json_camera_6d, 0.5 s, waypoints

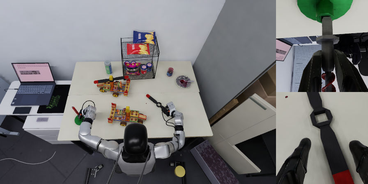R 234 141 1237, -40 -23 89, 87 -41 28, 51. L -449 178 1137, -72 31 62, -10 84 -53, 16. Camera 1169, 2 -53 -85
{"right": {"position": [0.234, 0.141, 1.237], "rotation": [-0.301, -0.882, -0.363, 0.866, -0.412, 0.282], "gripper": 0.051}, "left": {"position": [-0.449, 0.178, 1.137], "rotation": [0.689, 0.444, 0.573, -0.098, 0.841, -0.533], "gripper": 0.016}}

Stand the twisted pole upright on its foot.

{"right": {"position": [0.234, 0.141, 1.237], "rotation": [-0.302, -0.882, -0.363, 0.866, -0.413, 0.283], "gripper": 0.052}, "left": {"position": [-0.461, 0.177, 1.140], "rotation": [0.690, 0.442, 0.573, -0.098, 0.842, -0.531], "gripper": 0.000}}
